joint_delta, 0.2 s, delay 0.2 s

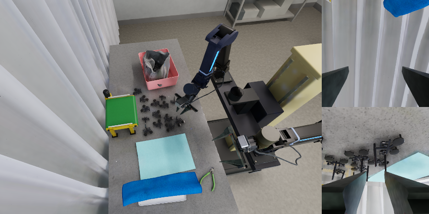R joints 31 112 27 34 -1 0, 305 -71 76, 55 34 -77, -52 86 1, 30. L joints -1 4 0 -2 0 -5, 247 251 290, 99 -1 -10, 0 100 -9, 86. Camera 514 405 934, -10 -53 -84, -98 19 0

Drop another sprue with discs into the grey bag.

R502519502517508506501
